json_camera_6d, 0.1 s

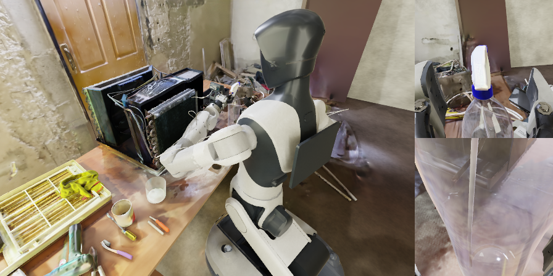R 158 -141 1355, -99 7 9, 2 -64 77, 126. L 130 -274 1208, 58 -75 32, 78 39 -49, 79. Camera 809, 0 -79 -61
{"right": {"position": [0.158, -0.141, 1.355], "rotation": [-0.111, -0.769, -0.630, 0.025, -0.636, 0.771], "gripper": 0.126}, "left": {"position": [0.130, -0.274, 1.208], "rotation": [-0.245, -0.535, -0.808, 0.780, 0.386, -0.492], "gripper": 0.079}}

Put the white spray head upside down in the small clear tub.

{"right": {"position": [0.161, -0.139, 1.364], "rotation": [-0.119, -0.752, -0.648, -0.261, -0.606, 0.752], "gripper": 0.126}, "left": {"position": [0.147, -0.279, 1.236], "rotation": [-0.305, -0.462, -0.833, 0.781, 0.380, -0.497], "gripper": 0.079}}
